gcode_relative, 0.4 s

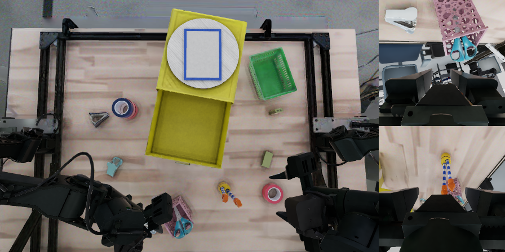R -120 -208 219, -8 49 -87, -99 -17 0, 78. L -228 86 145, -62 -49 -61, 44 -86 25, 30. Camera 1 3 699, 8 -2 -100, 0 -100 2

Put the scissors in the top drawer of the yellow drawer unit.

T1 G91 G1 X0.0 Y0.0 Z0.0 A0.0 B0.0 C0.0 S78.7
T2 G91 G1 X-0.6 Y-50.7 Z-17.9 A9.3 B12.4 C10.1 S30.4
